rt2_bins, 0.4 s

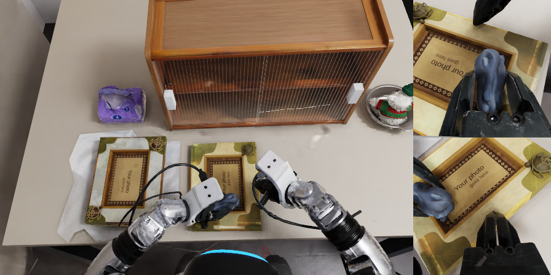R 290 -35 39, 36 61 -70, 86 -51 -1, 0. L 237 35 41, 37 -72 -59, -89 -46 0, 35. Camera 2 5 860, 44 10 -89, 11 -99 -6

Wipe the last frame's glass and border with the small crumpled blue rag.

0 128 128 128 128 128 128 255 161 131 128 128 128 128 255
